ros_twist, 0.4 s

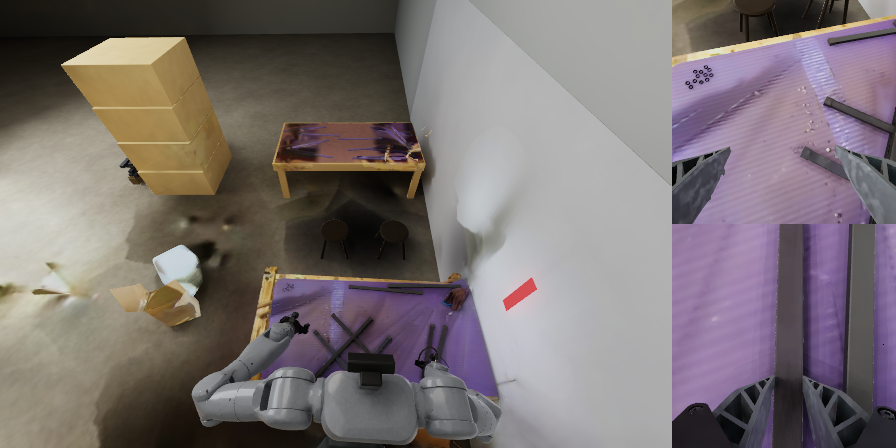R 227 -376 20, 32 -11 -94, -34 -94 0, 20. L 354 287 230, 54 -17 -83, -28 -96 2, 83. Camera -58 67 1539, 63 4 -78, 5 -100 -1

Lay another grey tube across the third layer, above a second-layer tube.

right_twist: {linear: {x: 0.020, y: 0.078, z: 0.114}, angular: {x: -0.02, y: 0.01, z: 0.27}}
right_gripper: {position: 0.000}
left_twist: {linear: {x: 0.000, y: 0.000, z: 0.000}, angular: {x: 0.00, y: 0.00, z: 0.00}}
left_gripper: {position: 0.083}
